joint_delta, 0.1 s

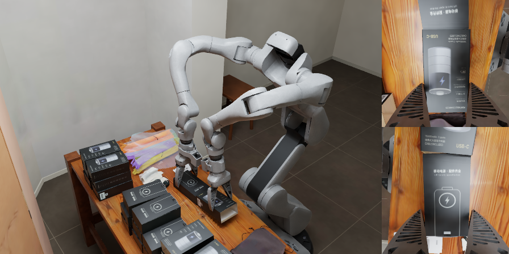R joints 56 -29 -148 -113 63 -37 12, 391 -175 53, 1 0 -100, 99 12 1, 111. L joints -52 2 133 -98 -99 59 0, 370 76 89, -1 20 -98, -100 -4 0, 102. Base. Head 0 49. Camera 1180 1017 1353, -47 -68 -56, -83 56 0

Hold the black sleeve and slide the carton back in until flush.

R500500500500500500500501 L500495502501474499514498 B500500500 E500500
